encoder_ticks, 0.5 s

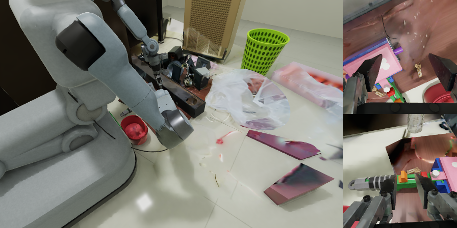R joints -38 56 -46 90 16 -6 -29, 269 126 138, -2 82 -57, 100 4 1, 28. L joints -28 -61 109 -89 -134 26 -15, 429 106 149, 2 -21 -98, -39 -90 19, 69. Camera -97 -660 893, 43 53 -74, 77 -63 0
1619,2688,1526,3071,2233,1976,1720,28,1733,1357,3294,1038,528,2342,1873,69

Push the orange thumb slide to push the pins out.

1619,2689,1526,3073,2233,1976,1720,29,1765,1386,3298,954,369,2196,1679,70
